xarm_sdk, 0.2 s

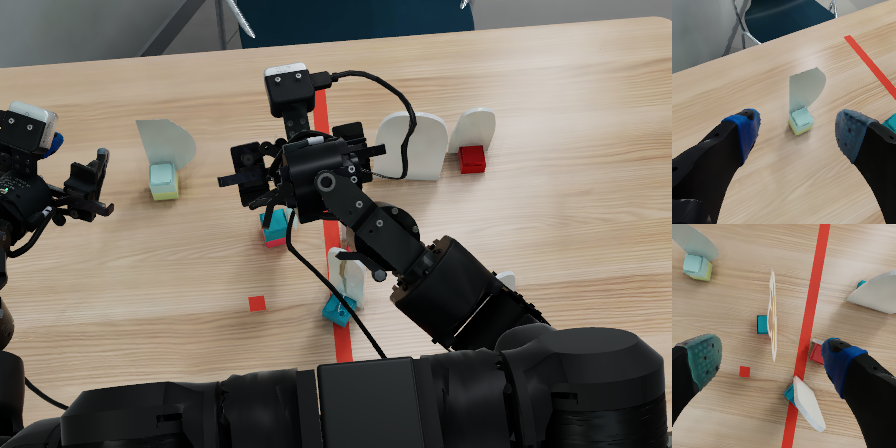R 363 26 237, 59 9 -80, 14 -99 -2, 63. L 411 258 218, 78 -40 -47, -45 -89 0, 51. Camera -154 39 1120, 44 -5 -90, -11 -99 0
right.set_servo_cartesian([362.6, 25.9, 236.8, -178.9, -36.4, 7.1])
right.set_gripper_position(577)
left.set_servo_cartesian([411.3, 258.0, 218.0, 179.9, -61.8, -26.9])
left.set_gripper_position(466)

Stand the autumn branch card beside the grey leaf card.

right.set_servo_cartesian([369.2, 29.9, 226.6, -178.8, -36.2, 7.4])
right.set_gripper_position(570)
left.set_servo_cartesian([411.8, 258.4, 219.4, 179.7, -62.1, -26.6])
left.set_gripper_position(472)
